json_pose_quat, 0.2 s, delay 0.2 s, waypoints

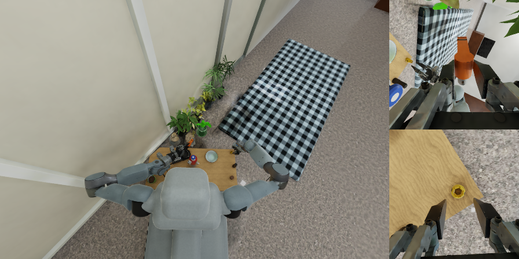R 450 -407 118, 13 22 -97, 87 -50 0, 39. L 405 17 398, 66 -70 -28, 43 4 90, 24. Camera -4 -20 1557, 42 -1 -91, 2 -100 2
{"right": {"position": [0.450, -0.407, 0.118], "rotation": [0.062, -0.858, -0.497, -0.112], "gripper": 0.039}, "left": {"position": [0.405, 0.017, 0.398], "rotation": [0.588, 0.682, 0.418, 0.122], "gripper": 0.024}}

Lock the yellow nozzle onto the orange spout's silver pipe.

{"right": {"position": [0.452, -0.400, 0.100], "rotation": [0.063, -0.859, -0.496, -0.112]}, "left": {"position": [0.405, 0.016, 0.399], "rotation": [0.588, 0.681, 0.418, 0.121], "gripper": 0.000}}
